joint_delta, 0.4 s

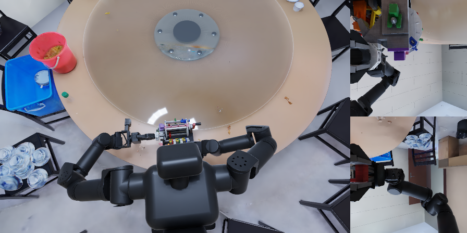R joints -53 -52 115 -126 54 9 -24, 183 70 199, 12 99 0, 1 0 100, 30. L joints -3 65 -30 -103 111 56 -39, 265 136 202, 2 -100 0, -1 0 100, 26. Camera 10 4 1258, 33 -1 -94, -9 -100 -2

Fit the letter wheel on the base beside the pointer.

R500500500500500500500470 L499488495514482499489474
